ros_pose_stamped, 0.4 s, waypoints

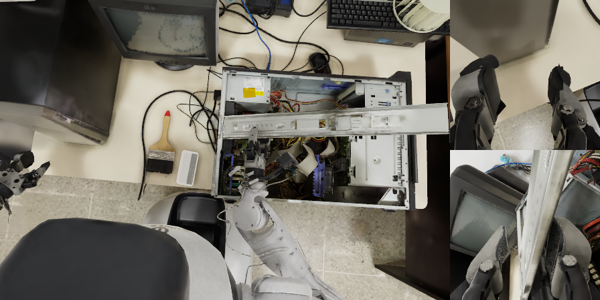R 396 -200 234, 100 -1 -7, -7 -51 -86, 38. L 251 452 205, 75 -30 -59, -36 -93 1, 45. Camera 228 -113 1025, 13 1 -99, 9 -100 1
right_pose: {position: {x: 0.3964, y: -0.2000, z: 0.2342}, orientation: {x: -0.636, y: 0.364, z: -0.593, w: 0.333}}
right_gripper: {position: 0.0376}
left_pose: {position: {x: 0.2510, y: 0.4521, z: 0.2052}, orientation: {x: 0.876, y: -0.160, z: 0.446, w: 0.089}}
left_gripper: {position: 0.0447}

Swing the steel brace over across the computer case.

right_pose: {position: {x: 0.3964, y: -0.2070, z: 0.2220}, orientation: {x: -0.611, y: 0.451, z: -0.552, w: 0.345}}
right_gripper: {position: 0.0364}
left_pose: {position: {x: 0.2514, y: 0.4527, z: 0.2054}, orientation: {x: 0.876, y: -0.160, z: 0.445, w: 0.089}}
left_gripper: {position: 0.0445}
